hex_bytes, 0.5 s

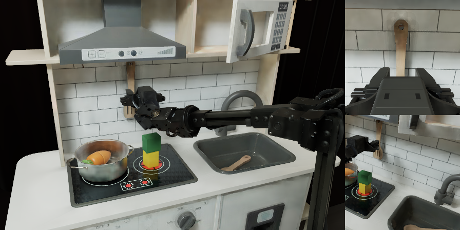R -76 222 666, -38 -2 93, 93 -1 38, 34. Camera 391, 1 38 92, 100 -3 0

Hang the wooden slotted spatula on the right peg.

81380178F80080080052A
